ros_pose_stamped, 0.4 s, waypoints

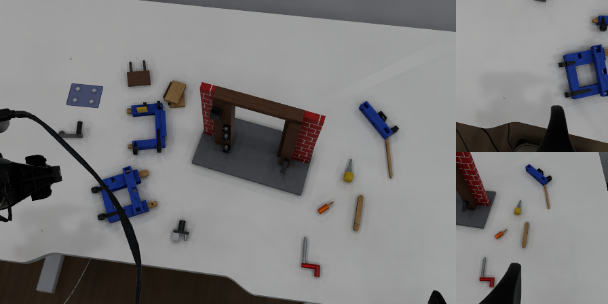R 99 -297 301, 78 6 -62, 2 -100 -7, 100. L 201 286 249, 43 1 -90, 28 -95 12, 53. Camera 5 -17 886, 39 5 -92, 13 -99 0
right_pose: {position: {x: 0.0994, y: -0.2966, z: 0.3007}, orientation: {x: -0.901, y: 0.004, z: -0.432, w: 0.037}}
right_gripper: {position: 0.0998}
left_pose: {position: {x: 0.2011, y: 0.2864, z: 0.2488}, orientation: {x: 0.963, y: 0.150, z: 0.220, w: 0.030}}
left_gripper: {position: 0.0530}

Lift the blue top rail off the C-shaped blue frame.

left_pose: {position: {x: 0.2561, y: 0.2028, z: 0.1246}, orientation: {x: 0.969, y: 0.220, z: 0.113, w: -0.006}}
left_gripper: {position: 0.0365}
